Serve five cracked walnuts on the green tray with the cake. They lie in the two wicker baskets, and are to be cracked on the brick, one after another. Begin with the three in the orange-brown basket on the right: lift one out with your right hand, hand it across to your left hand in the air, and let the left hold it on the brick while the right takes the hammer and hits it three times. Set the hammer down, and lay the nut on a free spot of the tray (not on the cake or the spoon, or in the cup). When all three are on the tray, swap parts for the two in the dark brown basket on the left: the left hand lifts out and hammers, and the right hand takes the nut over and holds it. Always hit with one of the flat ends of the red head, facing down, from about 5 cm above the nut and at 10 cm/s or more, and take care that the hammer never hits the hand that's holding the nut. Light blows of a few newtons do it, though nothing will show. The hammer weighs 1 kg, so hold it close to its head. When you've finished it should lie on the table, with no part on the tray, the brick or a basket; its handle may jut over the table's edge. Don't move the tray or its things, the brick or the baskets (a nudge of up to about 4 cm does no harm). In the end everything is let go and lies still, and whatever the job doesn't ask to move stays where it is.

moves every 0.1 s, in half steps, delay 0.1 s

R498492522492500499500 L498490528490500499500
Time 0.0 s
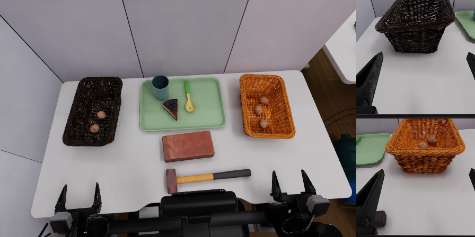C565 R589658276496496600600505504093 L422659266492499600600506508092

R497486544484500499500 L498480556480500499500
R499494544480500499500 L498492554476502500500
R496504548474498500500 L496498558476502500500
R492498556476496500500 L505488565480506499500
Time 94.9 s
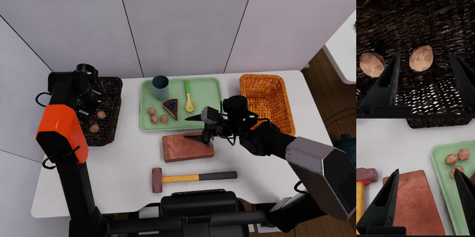C565 R505649310405530512513500599059 L414675340478597513534495594054

L506544496492494499500
L504536498492500501500
L504520498494500500460
L504510500498500500460
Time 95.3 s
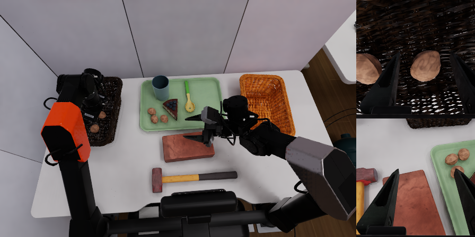C565 R505649310405530512513500599059 L415682340478597508529499596047

L504504502500502500460
L502502500500502502468
L502502498498502502468
L504502498498502500468
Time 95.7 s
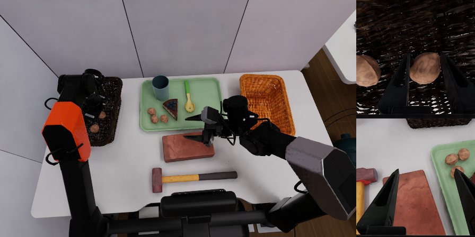C565 R505649310405530512513500599059 L415682340478597507529499596033

L508466501508510497490
L512434499516518495490
L521400494525526494490
L527384492529530492490
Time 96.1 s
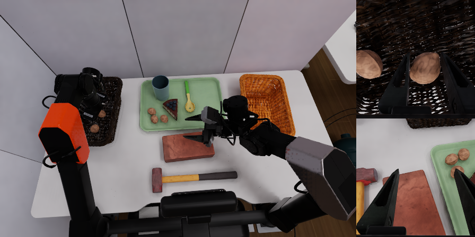C565 R505649310405530512513500599059 L417677340481597513537495593033

L537388487527532490490
L543398485525532488490
L556416480519534487490
L564428475515536489490
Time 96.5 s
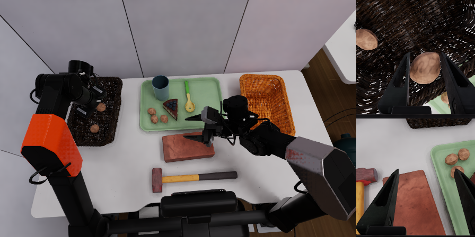C565 R505649310405530512513500599059 L425659338494595531555477580033

L570454473509536489490
L572472471505532490490
L558484476503524492490
L560490474501526492490
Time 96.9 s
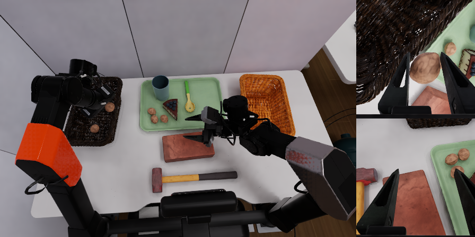C565 R505649310405530512513500599059 L438651333509593535570469565033

L564494473501528492490
L564496473501526492490
L566498473503526492490
L570498473503528492490
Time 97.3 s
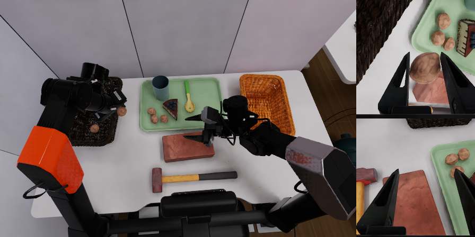C565 R505649310405530512513500599059 L450651329520593532578465552033

L566498473503526492490
L566498473505526490490
L568500471505528490490
L564500471505526492490
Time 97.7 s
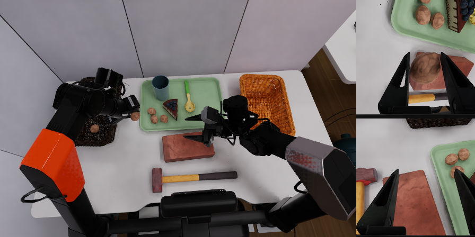C565 R505649310405530512513500599059 L463651324531590530584459537033

L564500473505526492490
L568500471507528490490
L564500473507526490490
L564502471507526490490
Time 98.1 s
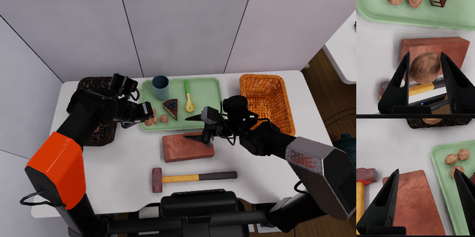C565 R505649310405530512513500599059 L476652319542587526586453520033

L562502473507526490490
L560502474505524492490
L535500483502514494490
L529500488502512496490
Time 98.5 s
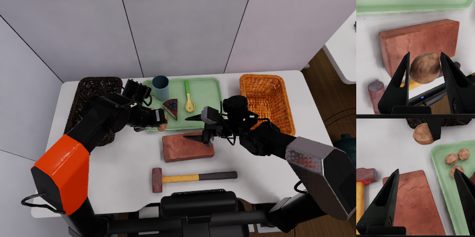C565 R505649310405530512513500599059 L487652315551583522585447505033

L529502488502512496490
L533502488504512494490
L527504490502510496490
L519504489502508498490
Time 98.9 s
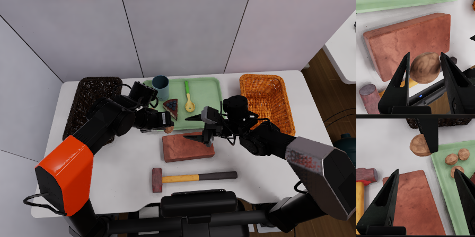C565 R505649310405530512513500599059 L493652313555581520583445498033

L517502491502508498490
L515502493502508498490
L515500493502506498490
L517502493500506498490
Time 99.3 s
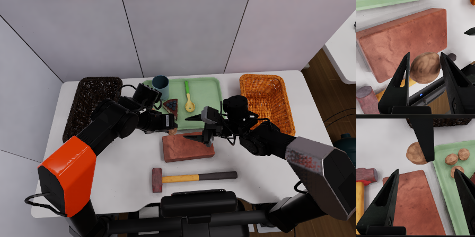C565 R505649310405530512513500599059 L496652311557580519582443493033

L512502495
L506502498
hold
hold
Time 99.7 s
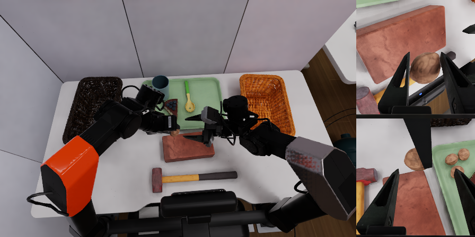C565 R505649310405530512513500599059 L497653311557580517582443492033

hold
R476508500
R454516499
R446524494
R452526494
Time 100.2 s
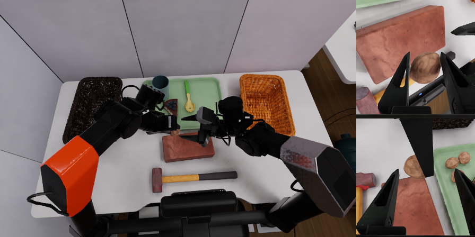C565 R501650310405529513514500599059 L497653311558580517582443491033

R464520497
R470514498
R480508499500498500460
R488504497502498500460
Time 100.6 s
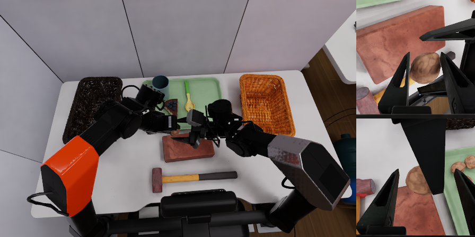C565 R495653310405530512513500599053 L498653311558580517582443491033

R494502498500500500460
R496502500500502500464
R496502500502500500464
R498500500502500500464
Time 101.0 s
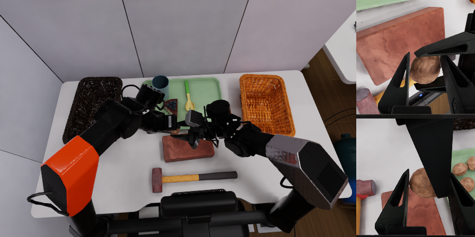C565 R494653309405529512513501599037 L498653311558580518582443491033

L500498498500502498523
L500498498500502498522
L500498498500500500519
L496502502
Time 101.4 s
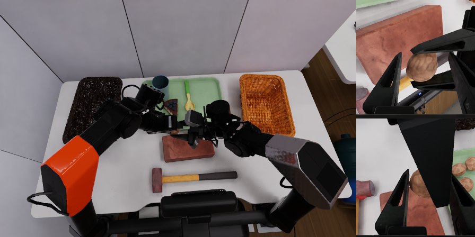C565 R494654310405529513513500599037 L498652311559579517581442490052

L484484493504506504500
L469464484506514504500
R502504496 L466460471512522507500
R506510494 L469470464513528509500
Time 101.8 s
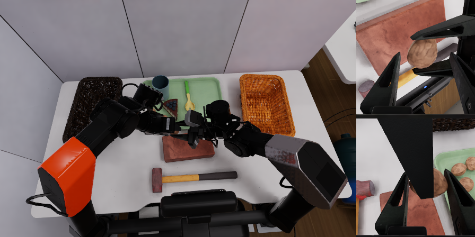C565 R494654310405529513513500599037 L495650307557581514582445482053

R508516495 L477488454513534511500
R510518495 L487500453513534511500
R512518495 L494510449513534511500
R512518495 L496516448513536513500
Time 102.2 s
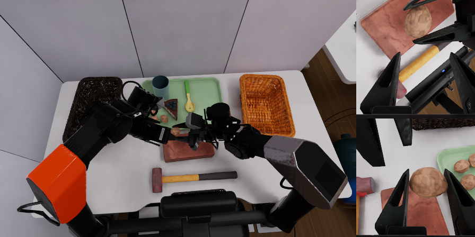C565 R495656308405529512513500599037 L491648299554584509578454459053

R514520495 L498522450513536513500
R516522497 L499524454513536513500
R516526495 L499530456513534513500
R516528497 L499532460513534513500
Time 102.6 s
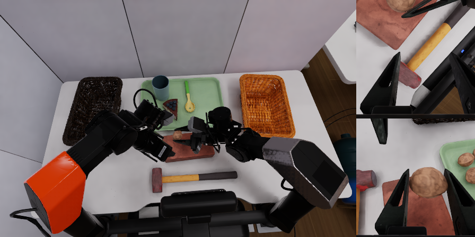C565 R497660307405529512513500599037 L491653290547588504569466436053

R514528497 L499534460511536513500
R514528497 L499536464511536513500
R512532497 L499540466513536513500
R512532499 L498542468513536513500
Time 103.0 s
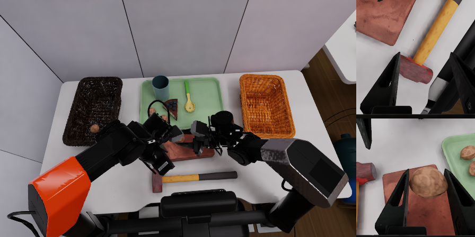C565 R499664306405529512513500599037 L491660283540592501553477418053

R510534499 L498542468513536513500
R510534501 L498544470513536513500
R508532501 L498542472511532511500
R508530501 L498536476509528509500
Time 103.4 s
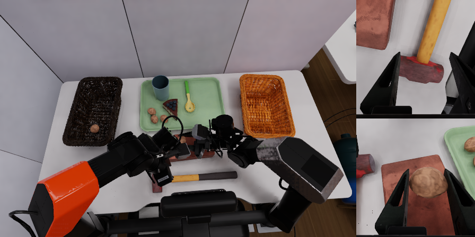C565 R500669305405529512513500599037 L491668278532595500532489406053

R506524500 L497530482507522509500
R506516502 L499516490504512506500
R506514504 L499514492504510504500
R504512504 L498516494504512504500
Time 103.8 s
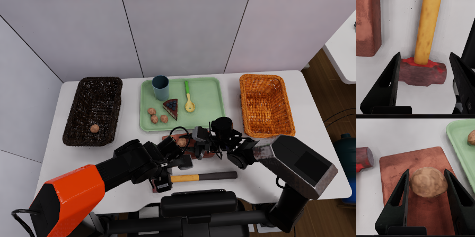C565 R500673305405529512513500599037 L491672274528596500519495402053

R504514502 L499518492504512504500
R504512502 L498518494504510504500
R504512502 L498518494504510504500
R504512502 L498516494504510506500
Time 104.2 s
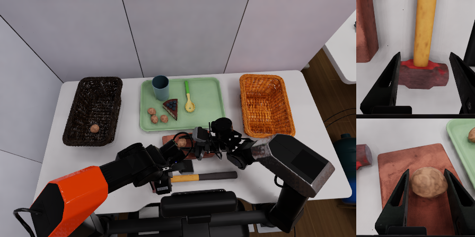C565 R500674305405529512513500599037 L491675273527596501512498401053

R504510502 L498514494504508504500
R504508502 L498510496
R504504502 L498506498
R504502502
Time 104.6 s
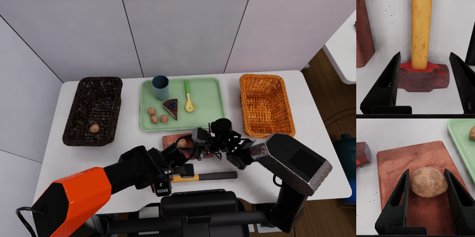C565 R500676305405529512513500599037 L491677272525597501508499400053

R504502502
R504502502
R504502502
hold
hold
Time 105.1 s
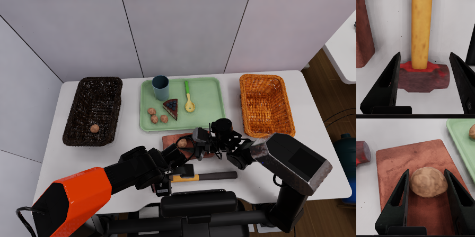C565 R501676305405529512513500599037 L490677272525597501508500400053

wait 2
R500502500 L502522502
R500504500 L502544506500504500500
R500504500 L500550504498504502490
L498546502498500504490
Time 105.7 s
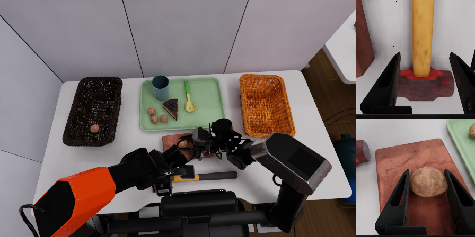C565 R501676305405529512513500599037 L491682273525597502505501400052

L498536502498498502494
L496530500
L496518502500498502460
L498508502500500502460
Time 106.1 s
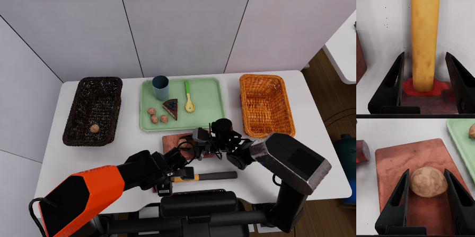C565 R501676305405529512513500599037 L491688273524597502505500400038

L500502502498500500470
L500502500498500500478
L502502498498500498477
L502502498498500500477
L500474500509508493490
L502446502519518483490
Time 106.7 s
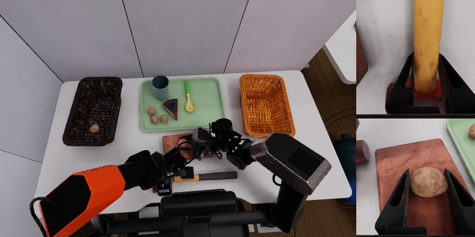C565 R501676305405529512513500599037 L491688273524597503504502400024

L504428506530522478490
L511414511534522472490
L523410520537522467490
L523414520537522467490
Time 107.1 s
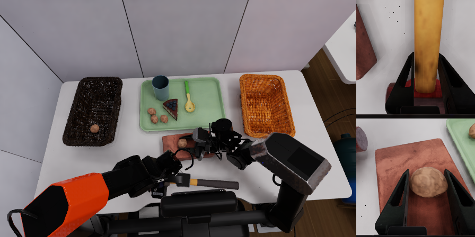C565 R501676305405529512513500599037 L490681273532594510489514402024

L521422520537520467490
L522426522537520467490
L524430526539522467490
L524430528539520467490
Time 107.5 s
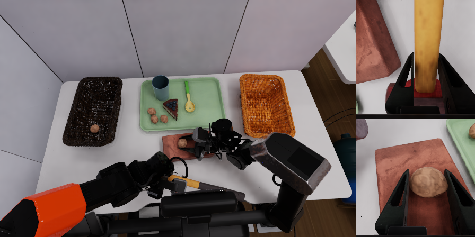C565 R501676305405529512513500599037 L492674275547586519475534409024

L526434530537520465490
L526434532537520465490
L525434536537518465490
L525434536539518465490
